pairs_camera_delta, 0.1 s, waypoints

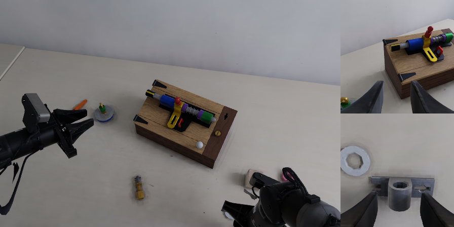R 190 274 613, 0 59 80, 88 38 -28, 44. L -209 12 643, 76 -34 55, 62 63 -46, 29. Camera 697, 0 -60 -80

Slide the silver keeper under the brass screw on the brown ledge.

R: position x=+0 y=+7 z=+11 rotation rx=+0.1 ry=-0.3 rz=+0.7 grip=+1 | L: position x=+0 y=+0 z=+0 rotation rx=-0.5 ry=-0.4 rz=-0.4 grip=-1
